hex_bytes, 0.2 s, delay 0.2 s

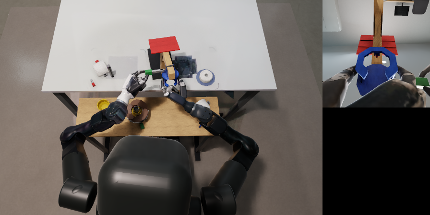R 45 837 475, -15 -20 97, -99 2 -15, 57, tips -1 78 171, 6 151 175, -6 102 117, -26 105 118, -44 107 116. L -54 791 475, 82 -45 35, -20 35 92, 16, tips -6 85 180, -5 127 183, 9 98 122, 27 101 123, 45 104 119. Camera 1085, 0 93 37, 100 0 0

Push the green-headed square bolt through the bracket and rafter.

800800800800800800DF48008008008008008008008008008008008008008008008077F9818800800800FFF800800800800800800800800800800800800800800800
